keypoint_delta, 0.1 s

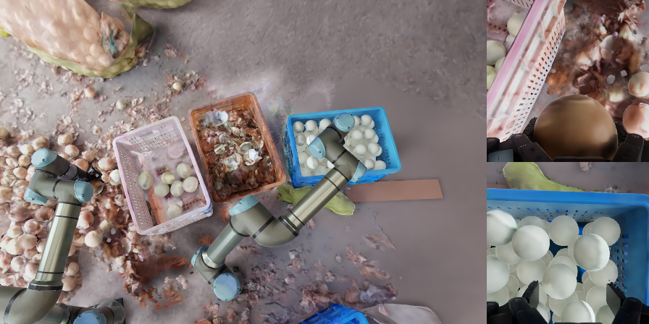R 394 1281 487, 1 100 1, -99 1 -12, 76. L -678 1297 305, 17 98 -13, -71 3 -71, 79. Camera 1612, 1 95 31, 100 -1 0

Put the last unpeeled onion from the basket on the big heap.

R500500500496500499505500501 L439534489521502539459505485
